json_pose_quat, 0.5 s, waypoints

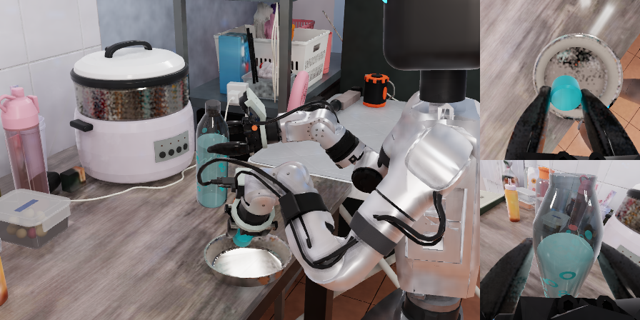R 408 -131 214, 94 31 -13, 33 -93 18, 67. L 299 25 100, 34 -50 -79, -90 -41 -12, 34. Camera 49 831 597, 28 -88 -39, -95 -30 -1
{"right": {"position": [0.408, -0.131, 0.214], "rotation": [0.045, -0.730, -0.183, -0.656], "gripper": 0.067}, "left": {"position": [0.299, 0.025, 0.100], "rotation": [0.121, 0.787, -0.528, 0.297], "gripper": 0.034}}

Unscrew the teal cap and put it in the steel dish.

{"right": {"position": [0.396, -0.142, 0.179], "rotation": [0.096, -0.761, -0.112, -0.632], "gripper": 0.048}, "left": {"position": [0.296, 0.001, 0.058], "rotation": [0.147, 0.806, -0.510, 0.261], "gripper": 0.014}}
